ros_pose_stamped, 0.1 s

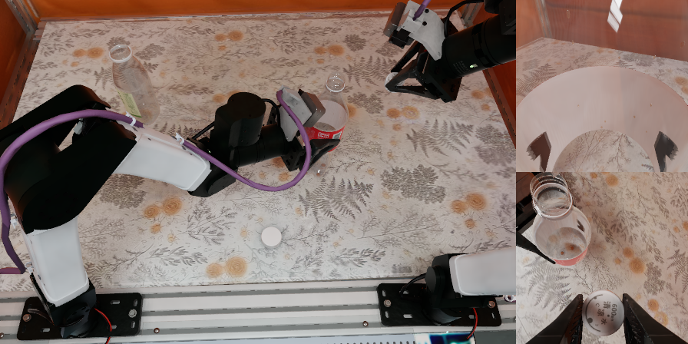R 289 -219 255, 34 52 -78, 90 -43 10, 28. L 288 -123 131, 38 -90 -22, -92 -39 1, 69. Camera -126 4 708, 49 -1 -87, -3 -100 -1
right_pose: {position: {x: 0.2895, y: -0.2187, z: 0.2549}, orientation: {x: -0.789, y: -0.519, z: -0.302, w: 0.132}}
right_gripper: {position: 0.0279}
left_pose: {position: {x: 0.2880, y: -0.1226, z: 0.1312}, orientation: {x: 0.652, y: -0.428, z: 0.518, w: 0.350}}
left_gripper: {position: 0.0689}

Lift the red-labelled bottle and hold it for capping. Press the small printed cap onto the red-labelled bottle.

right_pose: {position: {x: 0.2745, y: -0.1799, z: 0.2854}, orientation: {x: -0.734, y: -0.593, z: -0.256, w: 0.210}}
right_gripper: {position: 0.0171}
left_pose: {position: {x: 0.2860, y: -0.1331, z: 0.1258}, orientation: {x: 0.633, y: -0.434, z: 0.526, w: 0.365}}
left_gripper: {position: 0.0579}
